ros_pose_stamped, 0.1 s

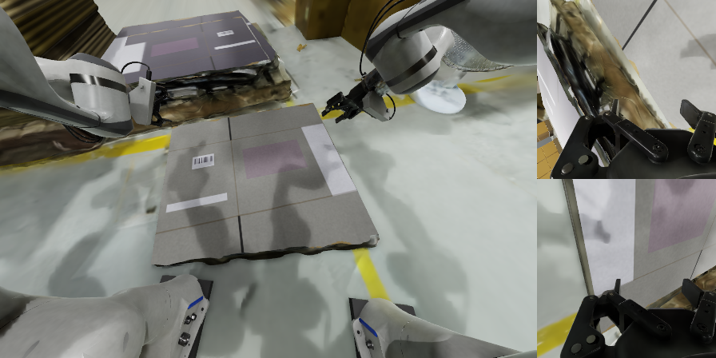R 694 -174 165, 9 57 -81, -24 81 54, 88. L 664 501 210, 65 -23 -72, -64 35 -69, 87. Camera 125 10 605, 49 9 -86, 10 -99 -5
right_pose: {position: {x: 0.6938, y: -0.1738, z: 0.1647}, orientation: {x: -0.102, y: 0.947, z: 0.294, w: 0.080}}
right_gripper: {position: 0.0876}
left_pose: {position: {x: 0.6637, y: 0.5008, z: 0.2099}, orientation: {x: -0.491, y: 0.787, z: -0.292, w: 0.232}}
left_gripper: {position: 0.0873}

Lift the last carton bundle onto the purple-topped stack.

right_pose: {position: {x: 0.6917, y: -0.1983, z: 0.1210}, orientation: {x: -0.122, y: 0.953, z: 0.271, w: 0.065}}
left_pose: {position: {x: 0.6159, y: 0.5039, z: 0.1901}, orientation: {x: -0.432, y: 0.832, z: -0.282, w: 0.204}}
left_gripper: {position: 0.0872}
